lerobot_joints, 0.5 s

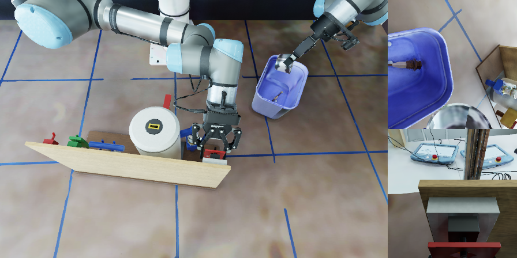R joints 28 -18 57 -80 65 77, 663 110 211, 70 -11 -71, -16 -99 0, 64. L joints -45 -71 -119 -161 -118 -123, 350 397 261, 27 -56 -78, 60 -53 60, 68. Camera 849 21 817, -42 6 -91, 5 100 4
{"right_j1.pos": 28.4, "right_j2.pos": -17.7, "right_j3.pos": 57.2, "right_j4.pos": -80.0, "right_j5.pos": 64.7, "right_j6.pos": 77.4, "right_grip.pos": 72, "left_j1.pos": -45.3, "left_j2.pos": -70.9, "left_j3.pos": -119.3, "left_j4.pos": -161.4, "left_j5.pos": -118.0, "left_j6.pos": -123.5, "left_grip.pos": 77}

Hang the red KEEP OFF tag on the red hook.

{"right_j1.pos": 28.5, "right_j2.pos": -17.5, "right_j3.pos": 57.1, "right_j4.pos": -80.1, "right_j5.pos": 64.8, "right_j6.pos": 77.4, "right_grip.pos": 26, "left_j1.pos": -42.6, "left_j2.pos": -69.6, "left_j3.pos": -130.0, "left_j4.pos": -139.6, "left_j5.pos": -113.8, "left_j6.pos": -107.1, "left_grip.pos": 31}
